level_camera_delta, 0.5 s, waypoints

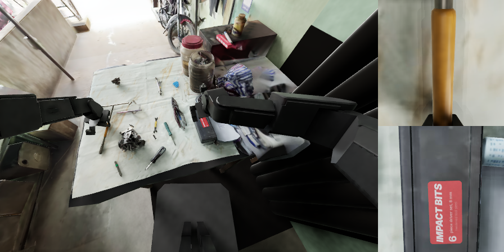R 72 463 320, -7 97 25, 97 0 25, 99. L -452 562 330, -1 100 0, -100 -1 -8, 11. Base. Camera 577, -1 87 50, 100 1 0

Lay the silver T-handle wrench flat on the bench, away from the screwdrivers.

R500500500500500500501 L500498489500501499489 B500500500
